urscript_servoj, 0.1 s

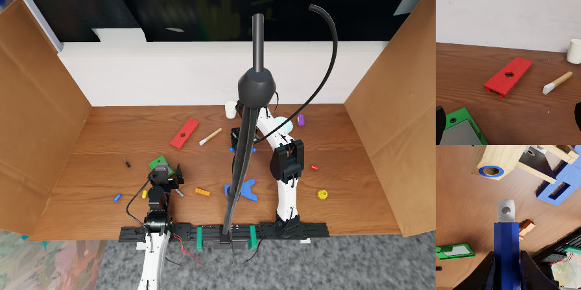R joints 23 118 113 -91 -24 82, 323 -53 178, -23 35 -91, -87 -48 4, 17. L joints -3 0 1 -7 1 -8, 242 240 172, 99 -4 -10, -3 -99 13, 91. Camera -184 42 995, 55 -2 -84, -2 -100 1
servoj([0.3931, 2.0628, 1.9760, -1.5815, -0.4162, 1.4328]) # right
rq_move(208) # right
servoj([-0.0461, -0.0001, 0.0159, -0.1274, 0.0187, -0.1430]) # left
rq_move(0) # left

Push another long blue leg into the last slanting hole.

servoj([0.3702, 2.0656, 1.9009, -1.4888, -0.4523, 1.4141]) # right
rq_move(249) # right
